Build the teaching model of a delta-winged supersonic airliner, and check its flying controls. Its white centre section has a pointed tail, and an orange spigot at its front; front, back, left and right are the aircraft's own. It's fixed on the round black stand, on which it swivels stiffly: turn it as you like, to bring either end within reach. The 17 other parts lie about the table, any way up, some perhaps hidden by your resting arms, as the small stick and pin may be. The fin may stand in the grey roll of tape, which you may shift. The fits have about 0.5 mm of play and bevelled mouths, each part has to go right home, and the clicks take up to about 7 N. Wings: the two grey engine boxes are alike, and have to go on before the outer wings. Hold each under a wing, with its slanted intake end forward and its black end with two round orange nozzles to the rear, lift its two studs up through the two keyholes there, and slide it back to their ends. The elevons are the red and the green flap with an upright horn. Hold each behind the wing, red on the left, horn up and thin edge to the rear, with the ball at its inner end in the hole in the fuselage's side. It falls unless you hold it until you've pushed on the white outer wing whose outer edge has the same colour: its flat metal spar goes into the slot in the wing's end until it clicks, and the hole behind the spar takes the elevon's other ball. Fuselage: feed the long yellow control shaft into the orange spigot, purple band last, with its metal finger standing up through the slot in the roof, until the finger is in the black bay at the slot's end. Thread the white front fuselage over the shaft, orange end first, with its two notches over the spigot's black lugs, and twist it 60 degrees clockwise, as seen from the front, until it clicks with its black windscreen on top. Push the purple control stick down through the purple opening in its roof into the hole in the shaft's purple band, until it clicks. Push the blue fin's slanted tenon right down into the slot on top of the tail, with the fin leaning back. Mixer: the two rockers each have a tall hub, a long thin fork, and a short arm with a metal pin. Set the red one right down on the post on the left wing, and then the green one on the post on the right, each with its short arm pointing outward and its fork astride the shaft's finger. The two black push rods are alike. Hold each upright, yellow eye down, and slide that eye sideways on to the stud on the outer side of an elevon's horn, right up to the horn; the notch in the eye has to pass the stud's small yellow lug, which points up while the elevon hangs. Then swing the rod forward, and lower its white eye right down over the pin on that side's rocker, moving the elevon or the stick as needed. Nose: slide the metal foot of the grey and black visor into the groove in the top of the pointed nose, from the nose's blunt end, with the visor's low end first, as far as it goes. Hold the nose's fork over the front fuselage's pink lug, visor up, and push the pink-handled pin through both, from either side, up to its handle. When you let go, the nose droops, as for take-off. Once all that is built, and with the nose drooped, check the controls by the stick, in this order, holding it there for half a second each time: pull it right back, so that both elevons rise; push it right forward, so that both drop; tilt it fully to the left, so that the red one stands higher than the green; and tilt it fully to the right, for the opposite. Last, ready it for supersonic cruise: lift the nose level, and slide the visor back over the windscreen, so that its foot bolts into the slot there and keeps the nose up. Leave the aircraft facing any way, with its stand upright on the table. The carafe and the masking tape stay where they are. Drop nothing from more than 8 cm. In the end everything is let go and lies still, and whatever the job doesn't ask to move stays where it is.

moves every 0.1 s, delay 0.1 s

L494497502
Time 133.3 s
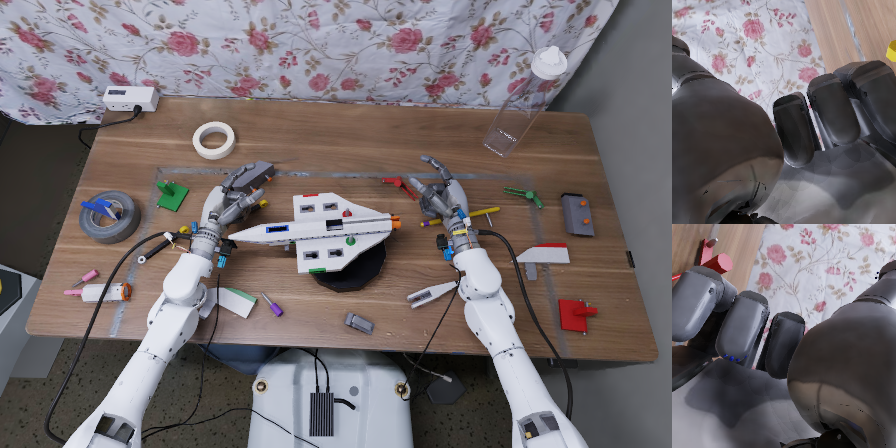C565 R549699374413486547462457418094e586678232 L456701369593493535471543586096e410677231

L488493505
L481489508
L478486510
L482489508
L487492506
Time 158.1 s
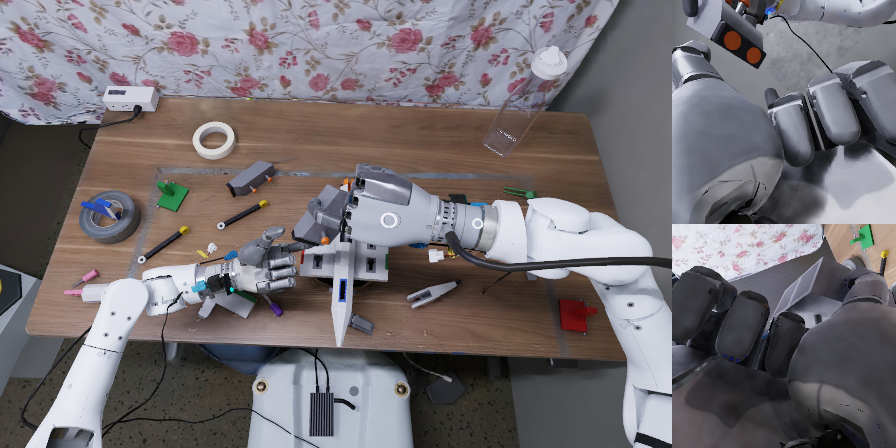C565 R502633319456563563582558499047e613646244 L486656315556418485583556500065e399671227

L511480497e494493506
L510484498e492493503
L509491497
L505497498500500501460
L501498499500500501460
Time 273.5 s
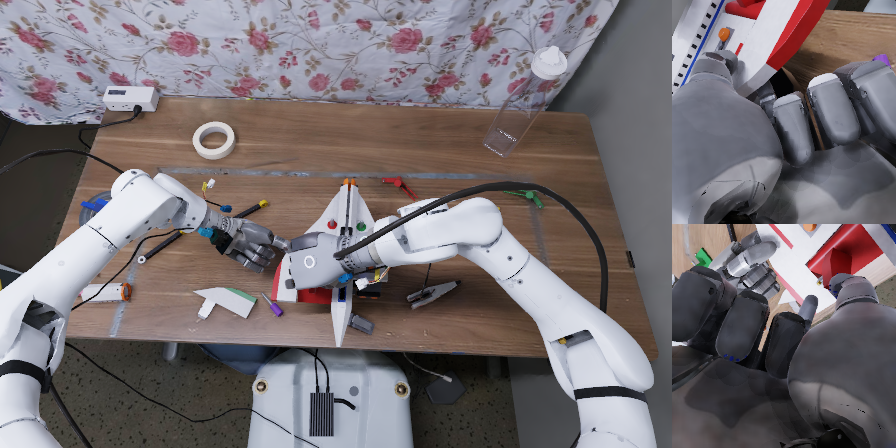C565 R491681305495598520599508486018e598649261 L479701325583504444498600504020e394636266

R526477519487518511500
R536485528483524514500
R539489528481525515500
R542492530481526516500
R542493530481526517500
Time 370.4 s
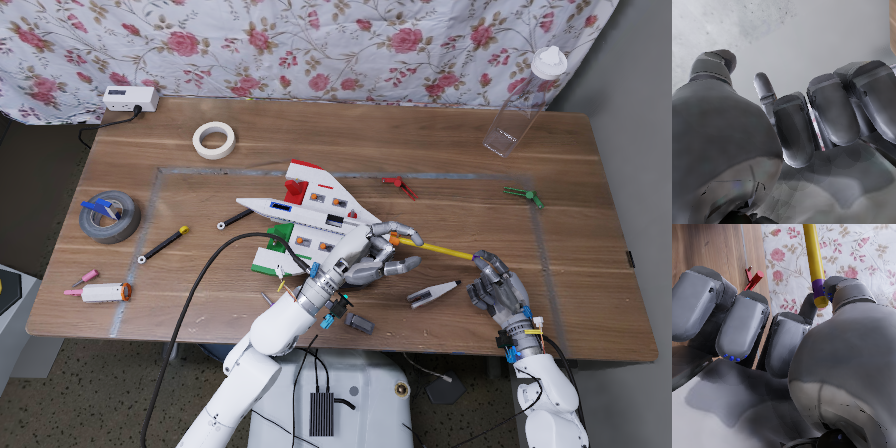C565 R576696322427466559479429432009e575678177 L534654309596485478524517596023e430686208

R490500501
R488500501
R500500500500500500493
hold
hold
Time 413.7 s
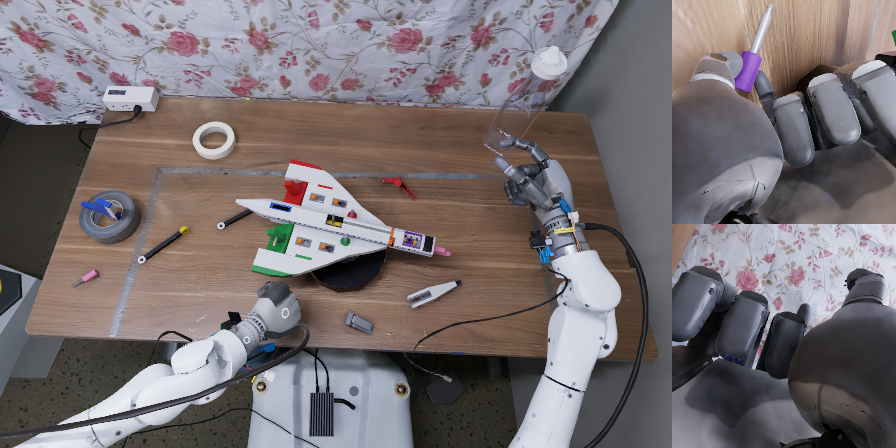C565 R579654357412490547457472414044e576685218 L468725304463579549574493567014e381651214

L500494500
hold
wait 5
R493500496501497501500e501500498
R474500485504490503500e504500492
R452502469507481505500e509498485
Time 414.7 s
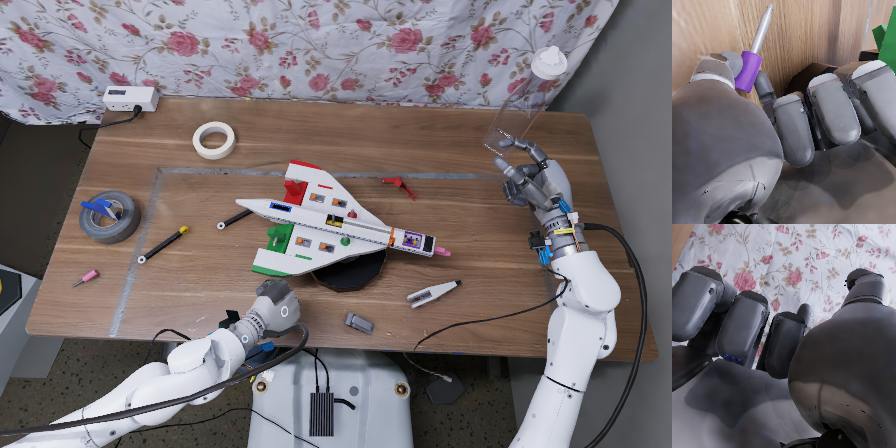C565 R575653354410486542463474411044e577684216 L468724304463579549574493567014e380650214

R442507453508474507500e514497478
R446511439509473510500e516495474
R460514432509475512500e517494472
R475517432508479512500e516493472
R489518440506485510500e515492475
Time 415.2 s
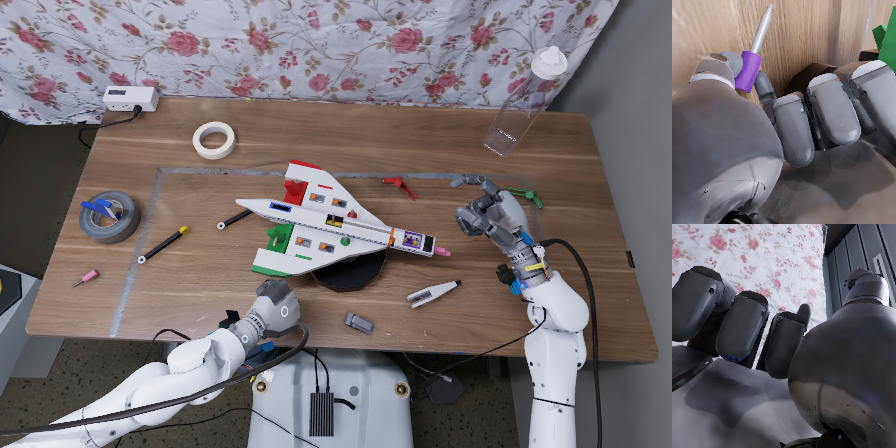C565 R553653325407463496508491401044e583683206 L468724304463579549574493567014e380650214

R497517453504491508500e511493479
R500513471502495505500e507495486
R499508488e503498494
R499503497
hold
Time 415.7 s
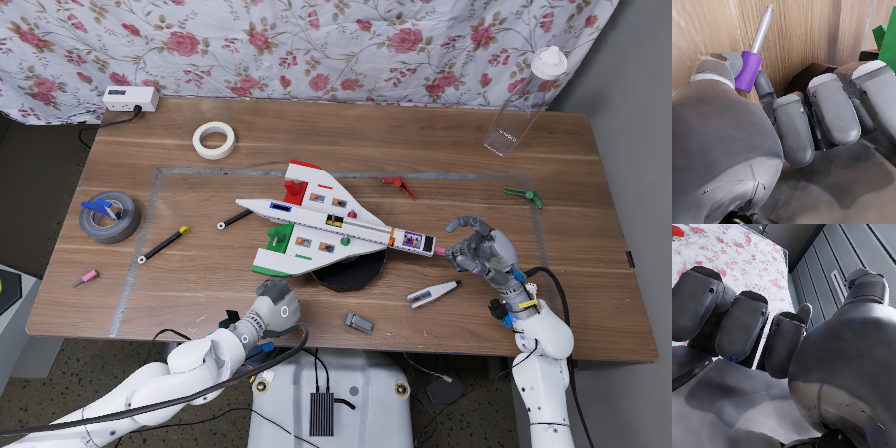C565 R552657312411456486517496402044e586681200 L468724304463579549574493567014e380650214

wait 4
R493497498
R486494497
R480490495
R477489495
R481491496
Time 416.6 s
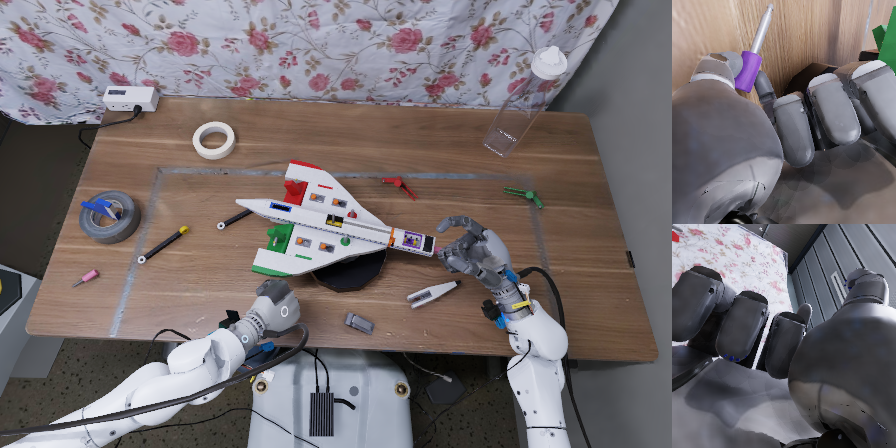C565 R545654311411457486517496402044e586681198 L468724304463579549574493567014e380650214

R486493497
R494496499
R497499499
hold
hold
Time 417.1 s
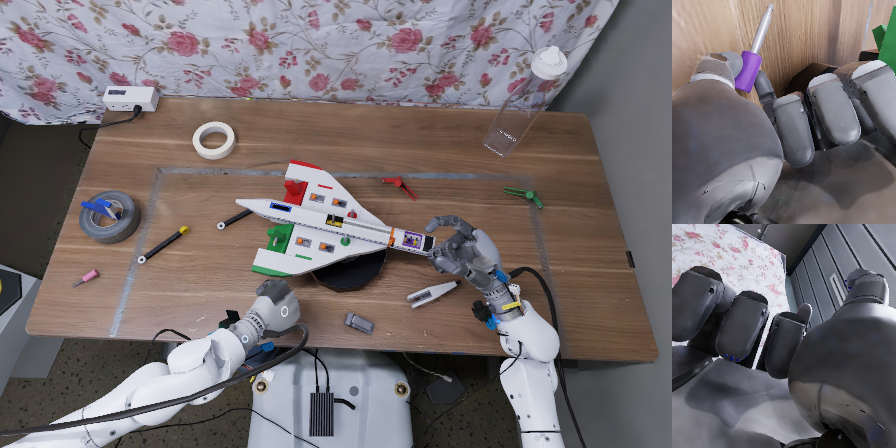C565 R542653310411456486517496402044e585681196 L468724304463579549574493567014e380650214

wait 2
L508496496500501497490
L515492493501502495490
L528485491501502490490
L536480491500502486490
L548473499496500478490
L554469508493498474490
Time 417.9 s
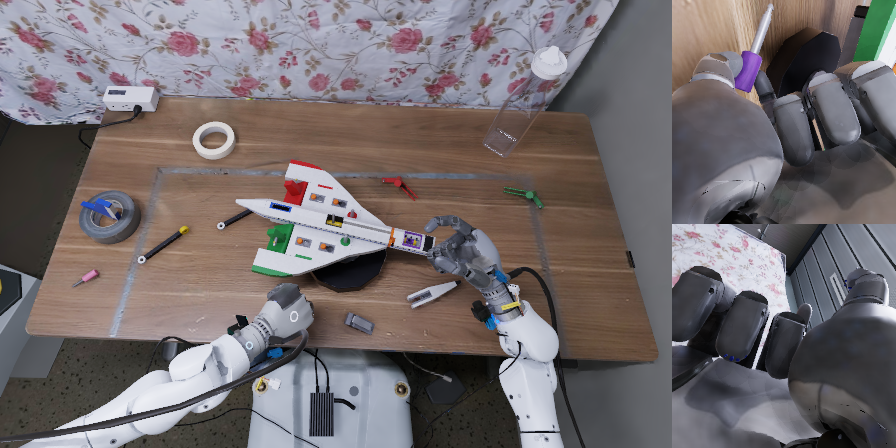C565 R542653310411456486517496402044e585681196 L483716299482587547573480566014e383653214

L555466522490496472490
L554469527487495472490
L548469530486493472490
L544471528485492472490
L539471526485492473490
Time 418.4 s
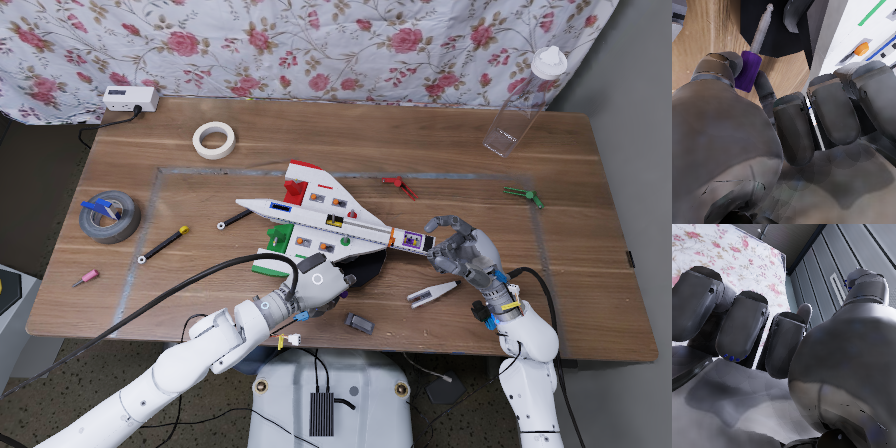C565 R542653310411456486517496402044e585681196 L508701308524594523551467580014e396668219

L537471525484492473490
L535466524481494474490
L534463523479497475490e538520520
L534455528481499478490
L534451532482499480490
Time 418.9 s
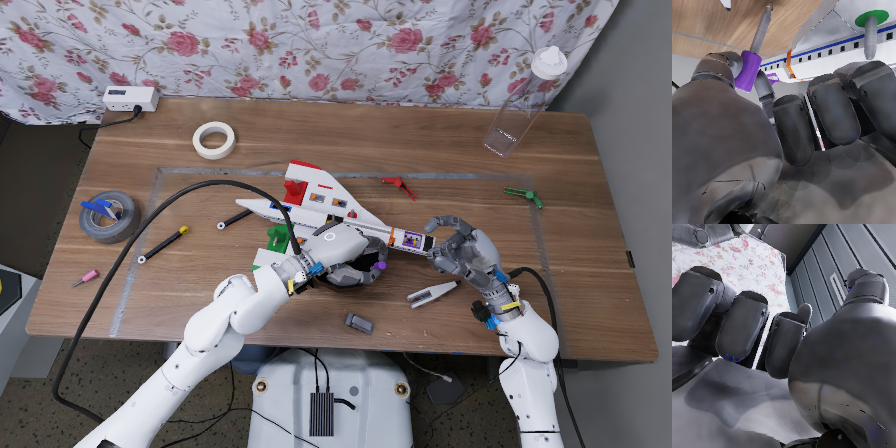C565 R542653310411456486517496402044e585681196 L527685318563578493532482593014e413679227

L533455534487498486490
L532462533492497492490
L526478525495497496490
L521491518498497498490
L511506510
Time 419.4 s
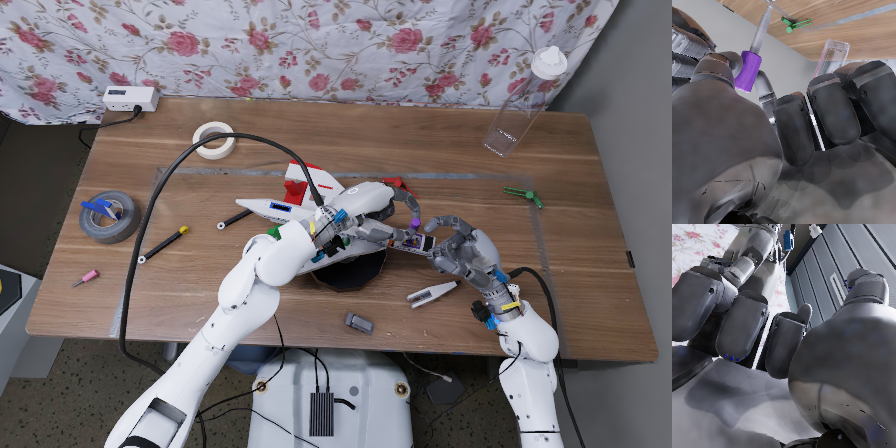C565 R542653310411456486517496402044e585681196 L540671331574566486526492596014e427681240

L505510503
L501508501
L501505500
L501502500
hold
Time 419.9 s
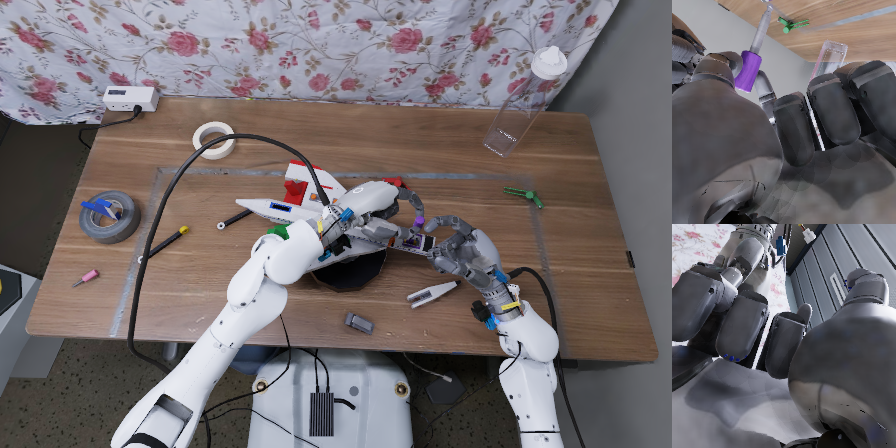C565 R542653310411456486517496402044e585681196 L541673332574566486525492596014e429681241

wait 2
L500501503498499501490
L500502505495499502490
L500502505495499502490
L501501505497500501490
L501504502
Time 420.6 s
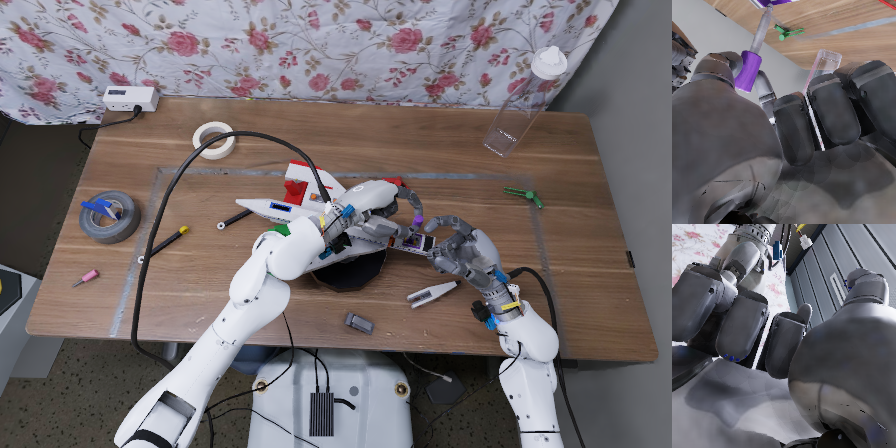C565 R542653310411456486517496402044e585681196 L541675333572567483524498597014e430681242

L500505501
L500504499
L500506499
L500508499
L500507499
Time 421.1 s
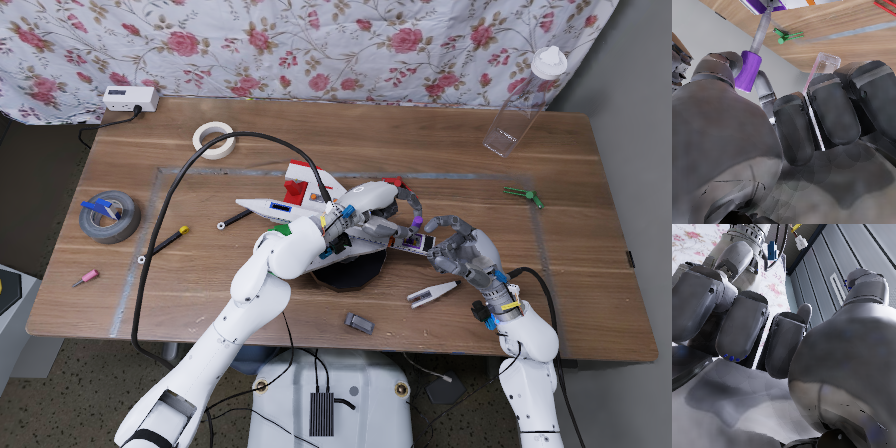C565 R542653310411456486517496402044e585681196 L541678334572567483524499597014e430681242

L500506499
L500505499
L500506500
L500505500
L500506499
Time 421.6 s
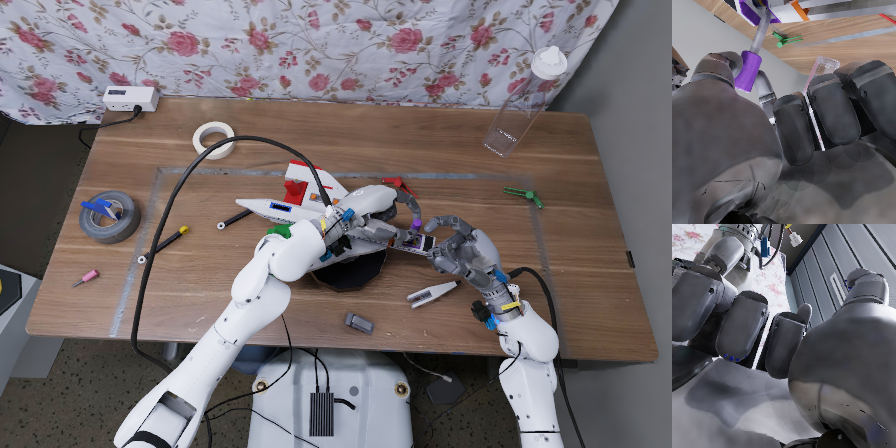C565 R542653310411456486517496402044e585681196 L541680333572567483524499597014e430681241

L500506499
L500507499
L500506500
L499507500
L499508500
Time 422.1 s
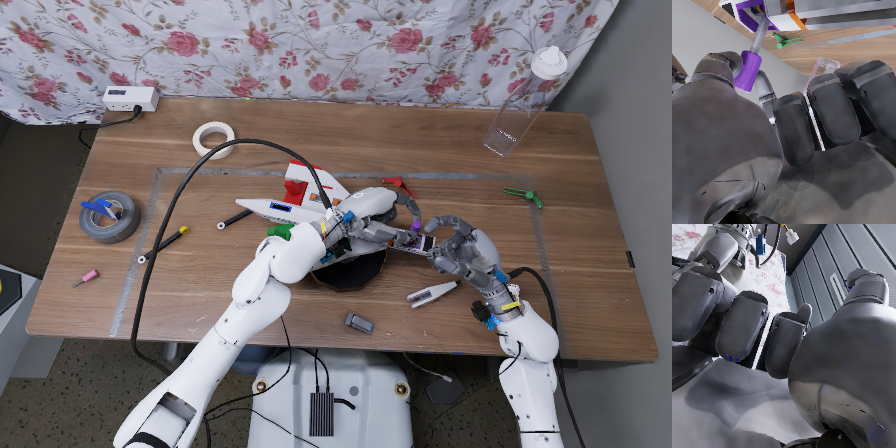C565 R542653310411456486517496402044e585681196 L541682333573567483525498597014e430681241

L499508500
L499507500
L498506500
L498505500
L498505500
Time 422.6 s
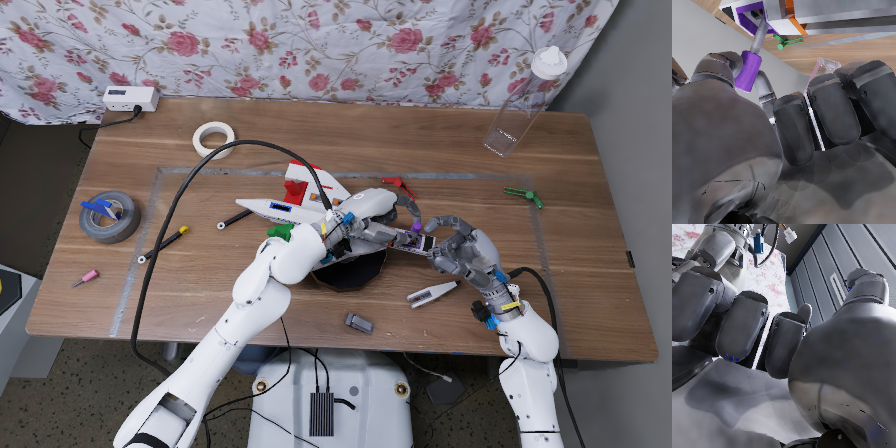C565 R542653310411456486517496402044e585681196 L541682333573566483525498597014e430681240

L498504501
L498504501
L498504501
L498506500
L498507500
L498507500
L498507500
L498507500
L498507500
L498507500
L498507500
L498507500
L498507500
L498508500
L498510500
L498510500
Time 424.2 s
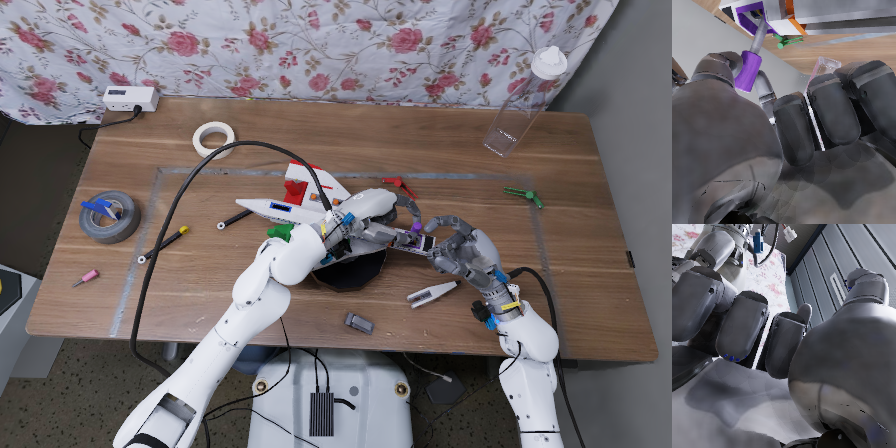C565 R542653310411456486517496402044e585681196 L541682333573566483525497597014e430681240

L498510500
L498509500
L498509500
L498509500
L498509500
L498509500
L498509500
L498510500
L497510500
L497510500
L497510500
L497510500
L497510500
L497510500
L497510500
L497510500
L497510500
L497508500
L497507500
L497506500
L497505500
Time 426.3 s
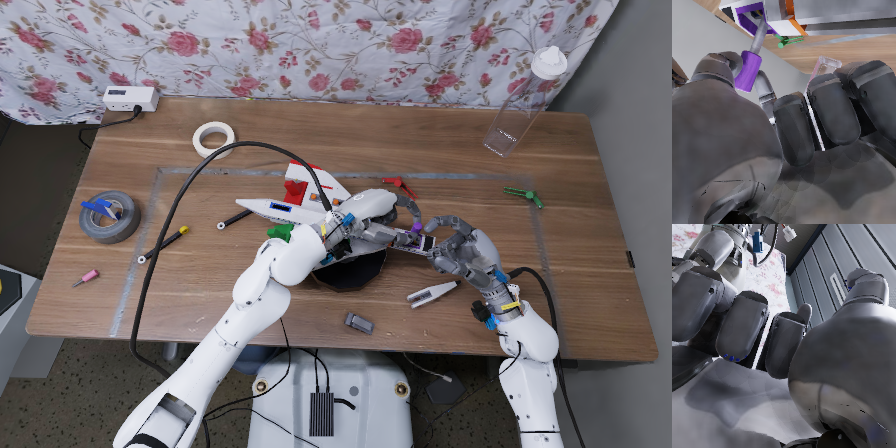C565 R542653310411456486517496402044e585681196 L541683333573566483525498597014e430681240

L498503499
L499503499
L499503499
L499503499
L499503499
L499503499
L499503499
L499503499
L499501500
L499499500
L500497500
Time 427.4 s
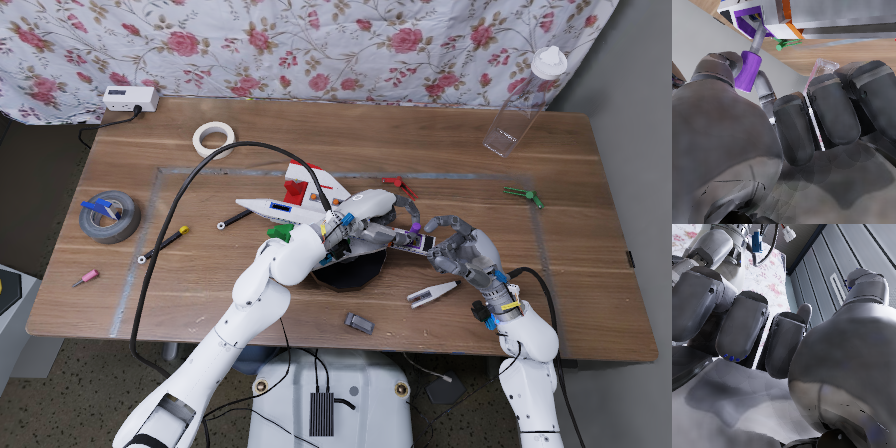C565 R542653310411456486517496402044e585681196 L541683333573567483524499597014e430681240

L500496500
L500496500
L501496500
L501497500
L501497500
L501496500
L501496500
L501497500
L501497500
L501497500
L501498500
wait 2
L500499500500500500514
L500499500500500500514
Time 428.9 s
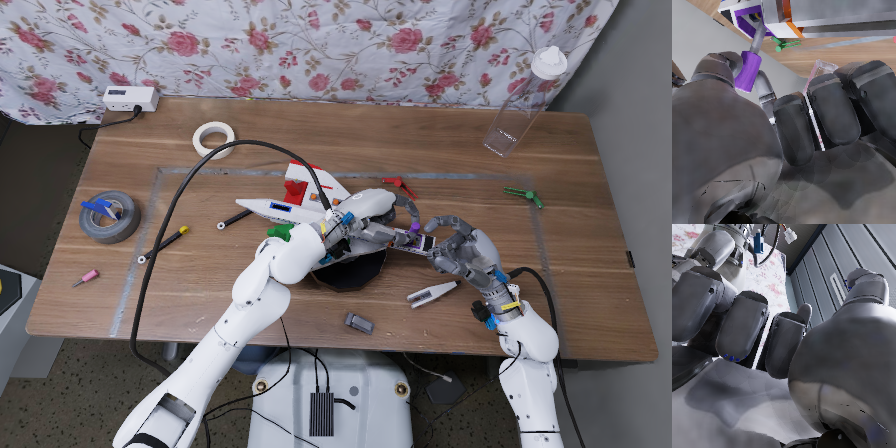C565 R542653310411456486517496402044e585681196 L541683333572567482524499597014e430681240

L500499500500500500512
hold
hold
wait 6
R509504502 L493493502
R517508504 L486487503
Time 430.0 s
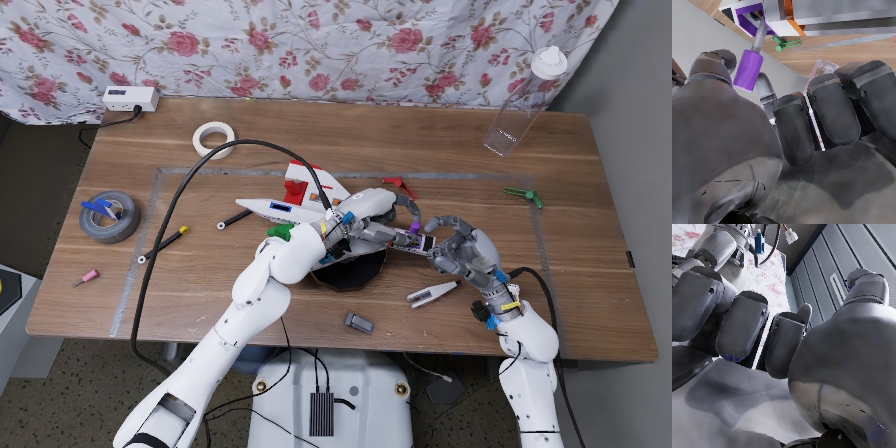C565 R543653310411456486518496402044e585681197 L540682332572567481525500597023e429681240

R526512508500501498500 L476479507
R529514510501502497500 L470477509500498499500
R516518526503504487500 L457477513499495495500
R500521541504505478500 L447480515497493491500
R490516552507505471492 L435485517495490488500
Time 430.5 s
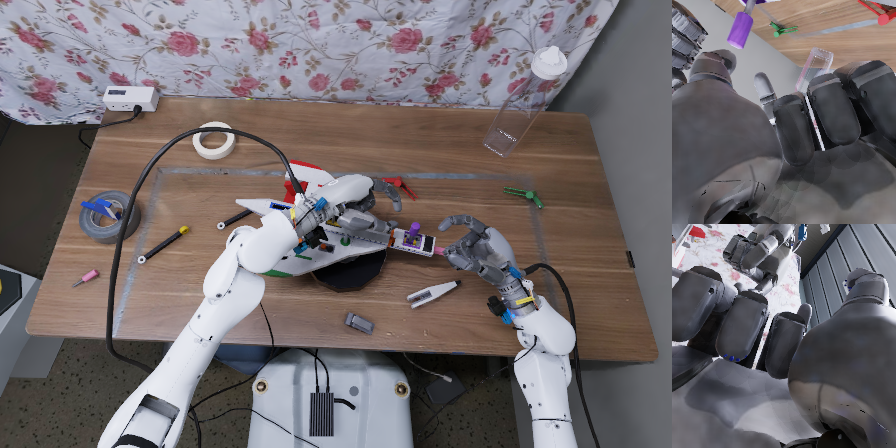C565 R550663319404473489513495401044e589679206 L524671337577561483521501598023e423680238

R483516555508505468492 L429486518495488487500
R483513553509504467500 L425488518495487486500
R483513549509503467500 L424488518495486486500
R486513545510502467500 L423490518495485486500
R487513541511502468500 L424490517495485485500
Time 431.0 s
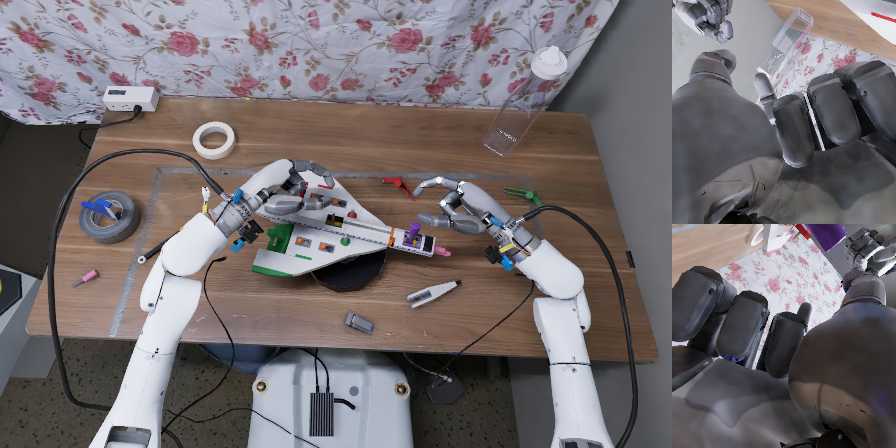C565 R542675344406533497504503400038e596674225 L490662345592538495502507600023e418682227

R490514538513501468500 L424490515495485485500
R491515534514500469500 L424489515495485486500
R494516531516498470500 L424489514496485486500
R495518528517497470500 L424489513496485486500
R497520527519496471500 L431491511496486487500e498500492
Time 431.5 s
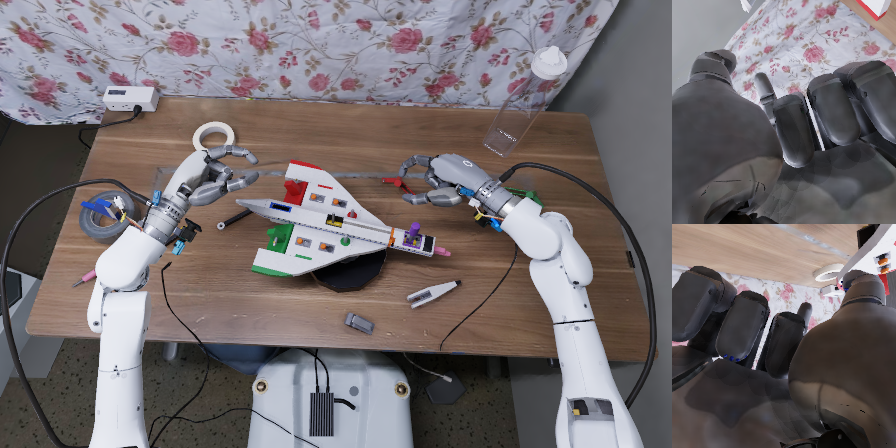C565 R540686361440579512511524403038e599667238 L455655352598513516482517597023e418683220

R498520525519495472500 L437491510497487488500e497499495
R501523522519493473500 L449494508498490491500
R502523520519491473500 L457496507498491492500
R505525518518489474500 L470496505498493494500
R506524516517488474500 L479496503499495496500
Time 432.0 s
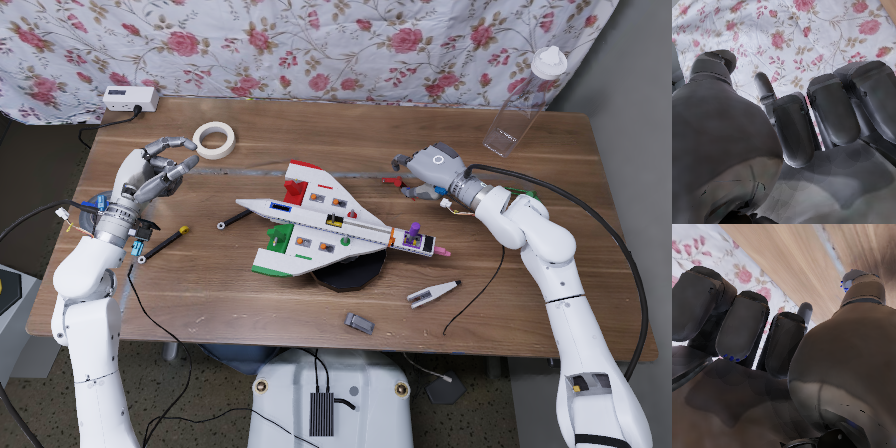C565 R541699372481590538540543419038e599662247 L432652356595499531470525592023e418683218

R507524514514489477500 L489498501
R506523512512489480500 L495499501
R505524510508492486500 L498500501
R503525509504495492500 L498500501
R501521508502498497500 L498500501
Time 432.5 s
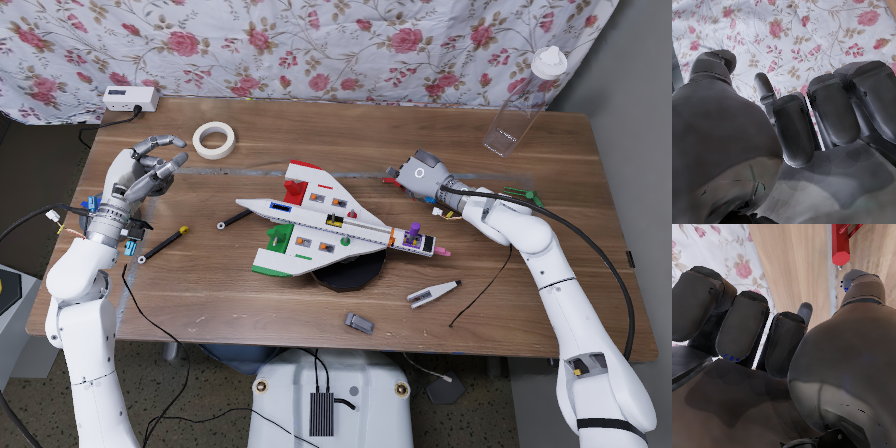C565 R545712378501585553565540435038e598658252 L430651356594497533469525592023e418683218

R499516506 L498501501
R500507503
R501502502
R501499502
hold
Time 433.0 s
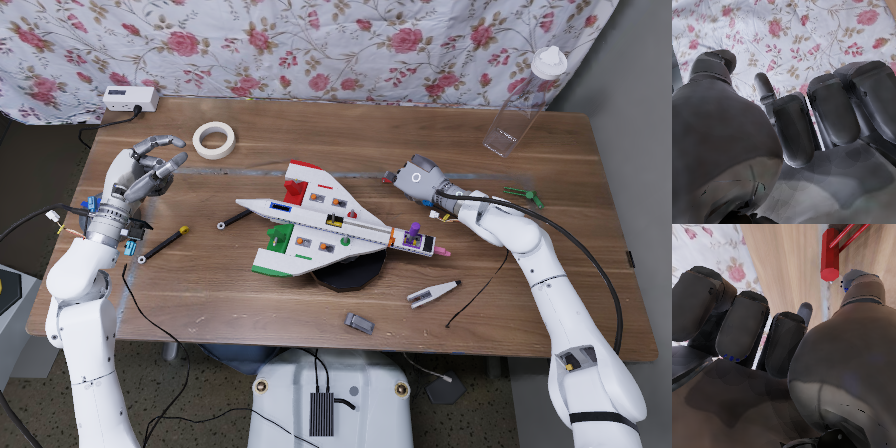C565 R545716379501585553565540436038e596658255 L430651357594497533469525591023e418683218

hold
hold
R500503503500499499500
R499506505499497498500
R497510507499496497500
R497511510499495497500
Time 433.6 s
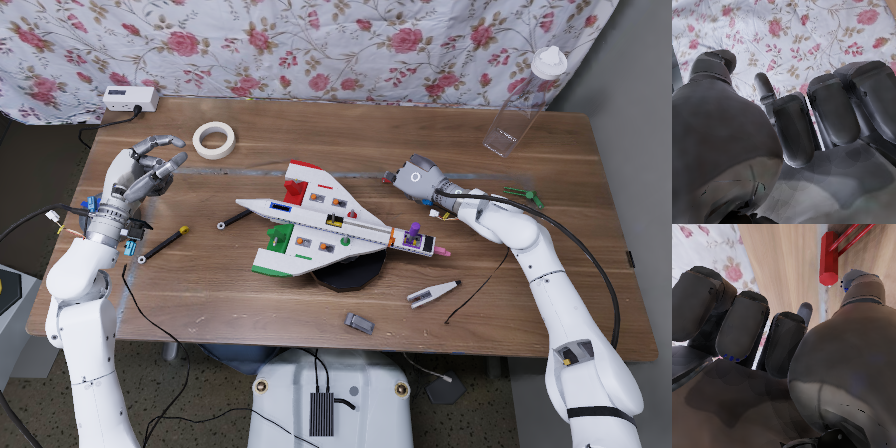C565 R544718381502585553568538438038e594657258 L430651357594497533469525591023e418683218

R498514510499497498500
R500514511
R500512509
R500510506
R500504504500500500462
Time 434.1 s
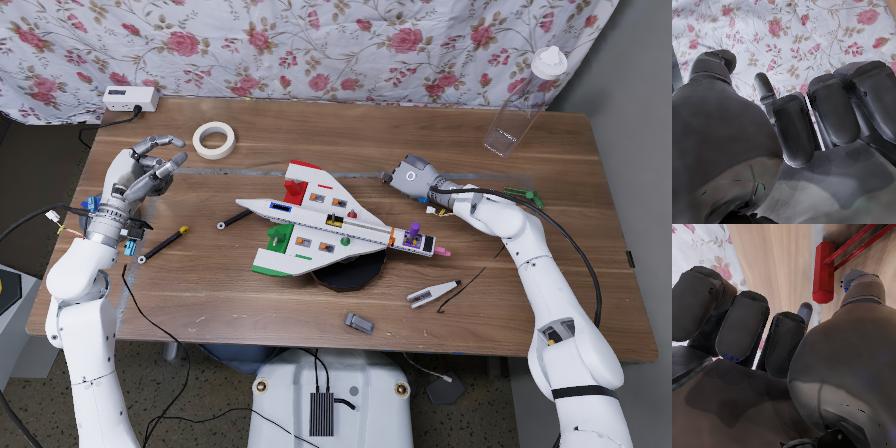C565 R544725385502585553571536439038e589655264 L430651357594497533469525591023e418683218

R500501502500500500462
R501500501500500500488
R501501499500500500488
R500500500500500500488
R500497500
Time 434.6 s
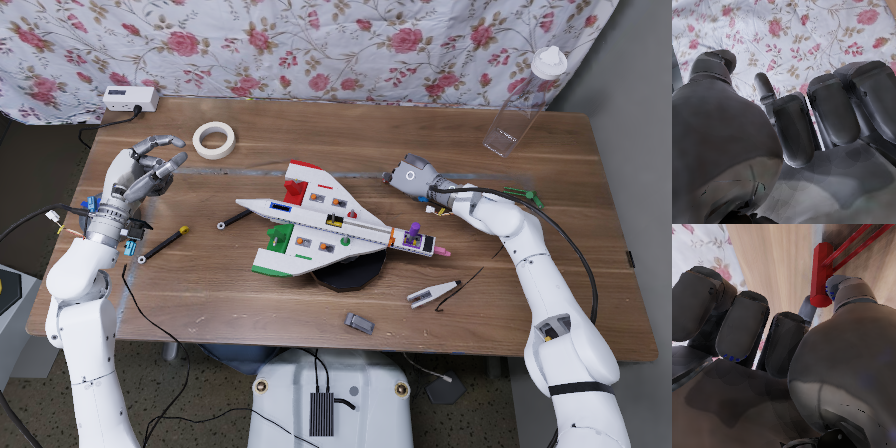C565 R544725386501585553571536440014e588654265 L430651357594497533469525591023e418683218

R501494500
R501484500
R502477500
R502474500
R501475500
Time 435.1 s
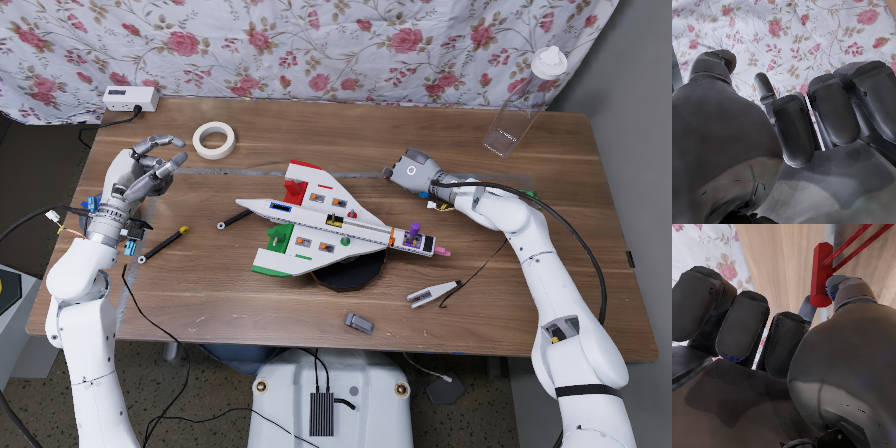C565 R543717386502585553571536439014e590654264 L430651357594497533469525591023e418683218

R501486500
R501495500
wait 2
R502500499
R502500499
hold
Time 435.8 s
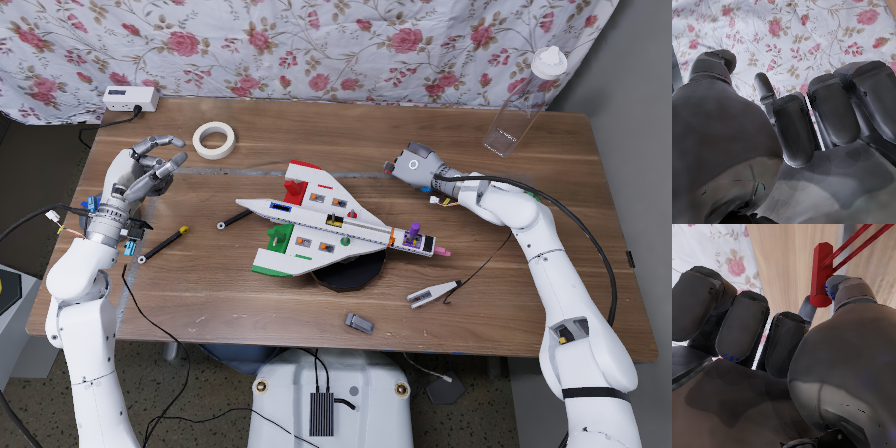C565 R544714385502585553571536440014e592653263 L430651357594497533469525591023e418683218

hold
hold
R496493499500501504490
R491486498501501508490
R485475495503502515490
R480467493504504520490
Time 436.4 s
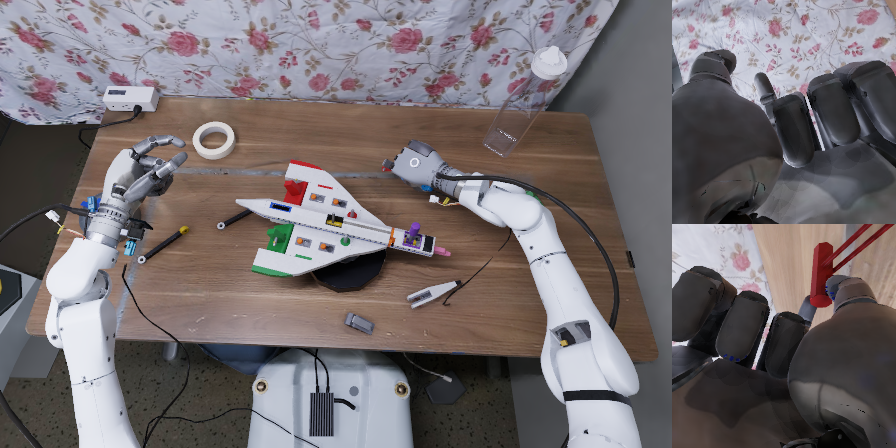C565 R540708385492584554565545439014e593656260 L430651357594497533469525591023e418683218

R476458489504506525490
R473453485503507528490
R473451481501507530490
R471450479499506531490
R472450475495505531490
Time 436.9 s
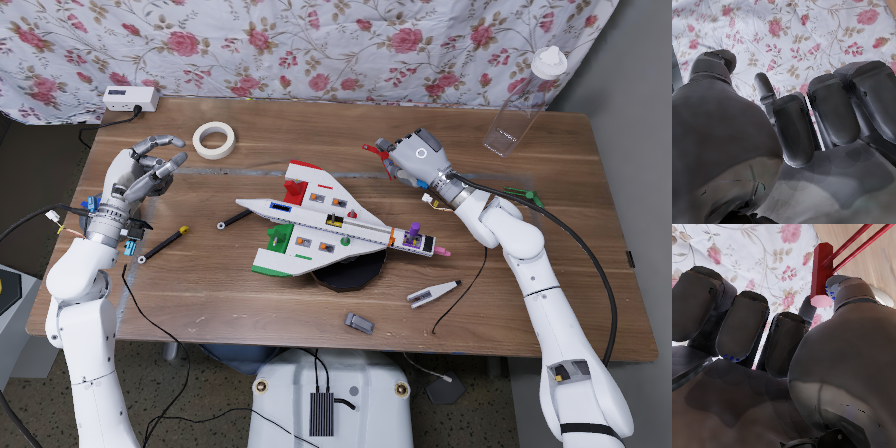C565 R527682378460569560527572436014e593666247 L430651357594497533469525591023e418683218

R474449472493505531490
R476452468490503530490
R476457464488501530490
R479468465487501530490
R481477467486501530490
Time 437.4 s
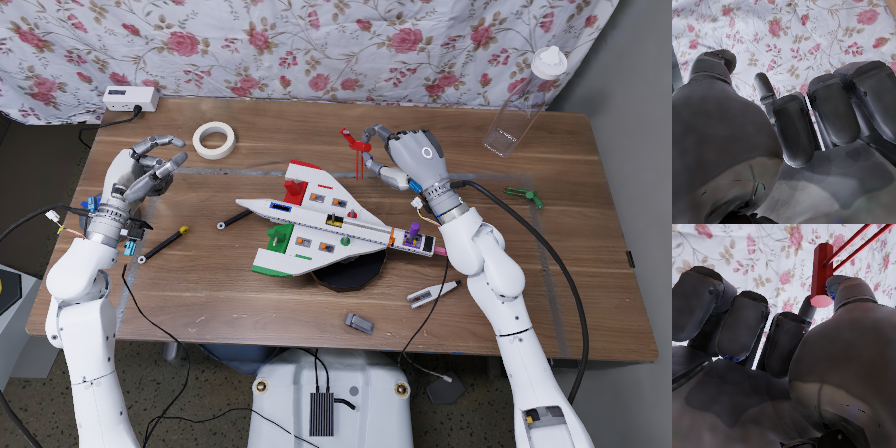C565 R514659363429548552486562423014e584679231 L430651357594497533469525591023e418683218

R483488467483500528490
R484491466482500528490
R486493465481499526490
R486495464480497524490
R488495466481497520490
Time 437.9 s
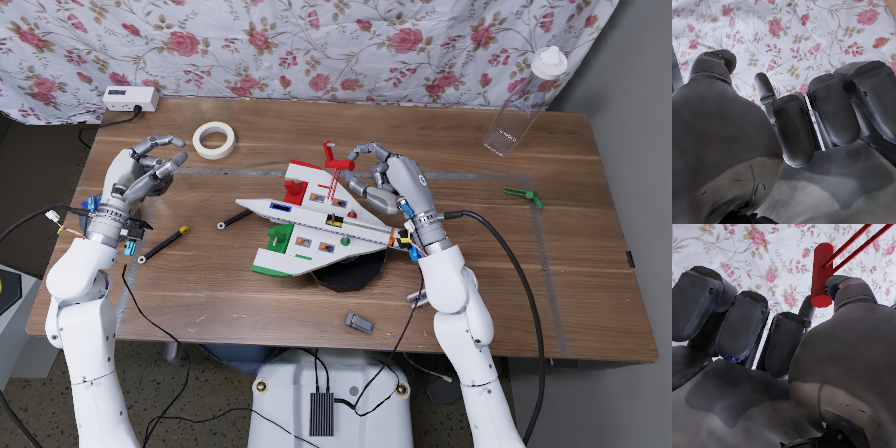C565 R506654347411524538467522408014e570686214 L430651357594497533469525591023e418683218

R490496468482497517490
R491496473485497514490
R493497477488498511490
R495497484492498508490
R495498488494498505490
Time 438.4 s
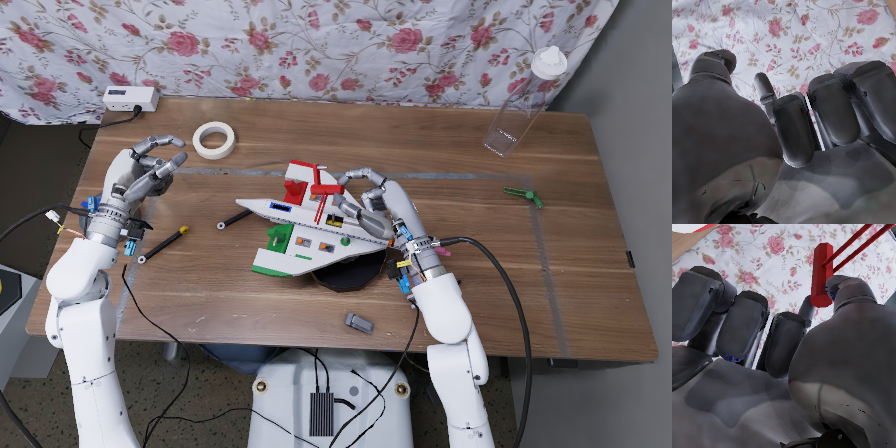C565 R502653335405511530469492405014e562687202 L430651357594497533469525591023e418683218

R498499495497499502490
R499499498
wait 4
L502499499500501500500e499499500
L508496498500502498500e497499498
L516493495500504495500e494498495
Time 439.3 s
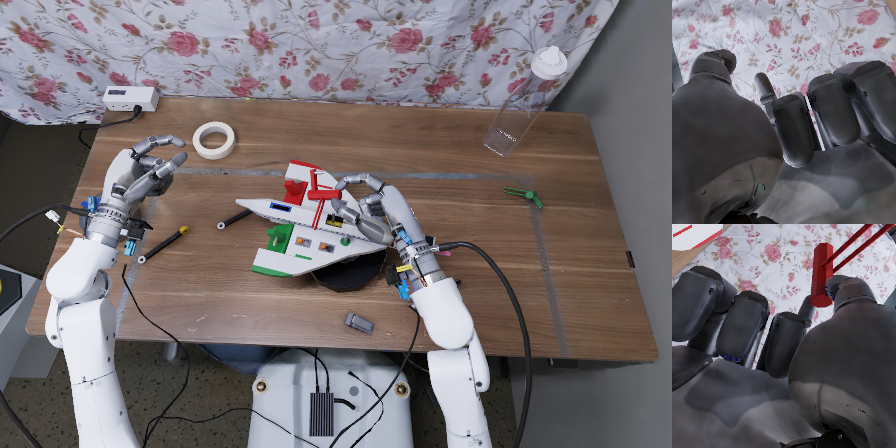C565 R502652334405510529470489405014e561687201 L430650356594495533470525592023e417682218

L526494492499506492500e492497492
L533496490498508490500e490497490
L538498488496509488500e489496488
L541501485494510486500e488495487
L544506483492511485500e487494485
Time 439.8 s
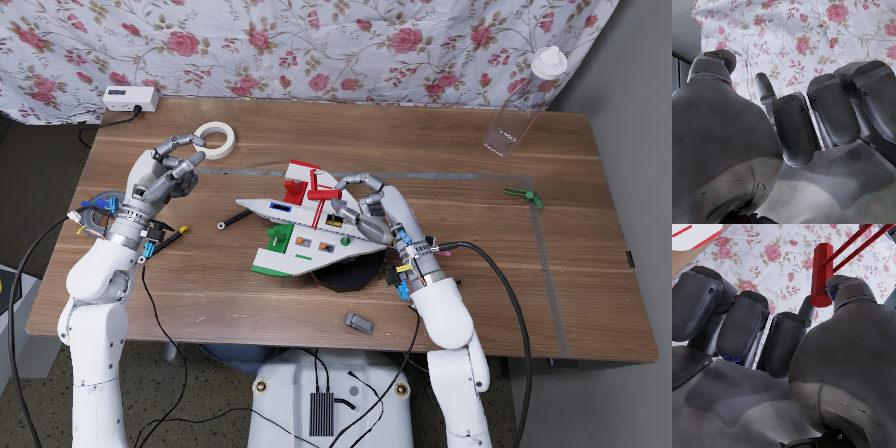C565 R502652334405510529470489405014e561687201 L444645352595476521488533593023e413681214

L545512482489511484500e486493485
L545516481487511484500e486492485
L544521479485511484500e487492485
L542525478483510485500e487492485
L539528478482509486500e488492486
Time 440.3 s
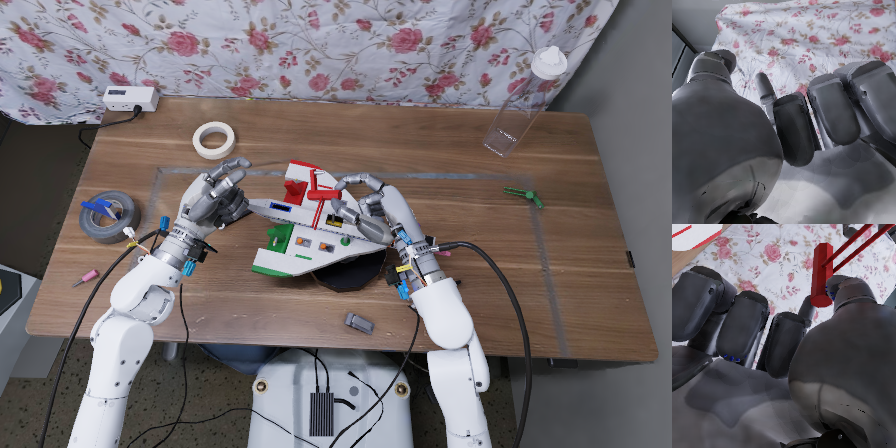C565 R502652334405510529470489405014e561687201 L464651343586451515516553583023e406677208

L536529478482509488500e489492488
L532529479483508490500e490493490
L527526481486506492500e492493491
L521521484489505494500e494495493
L513513489493503497500e497497495
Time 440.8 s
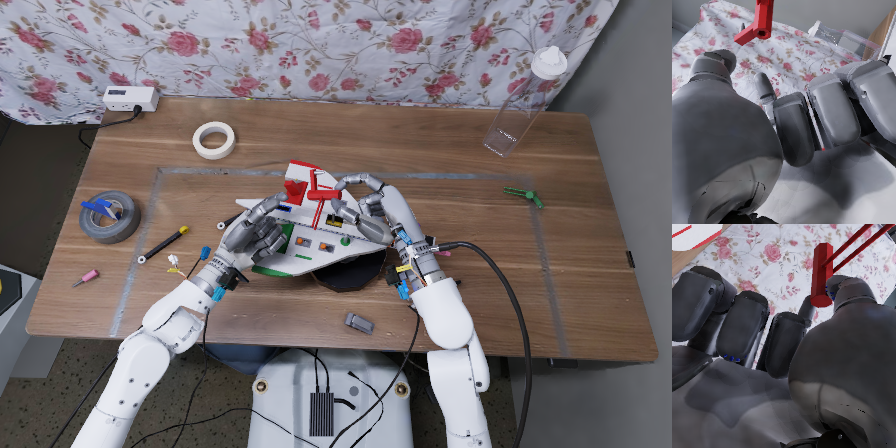C565 R502652334405510529470489405014e561687201 L477663335578441520535568564023e402674204

L507506494497502499500e498499497
L503502497
L502501497
L502501498
L502502498
L502501498
L501501498
hold
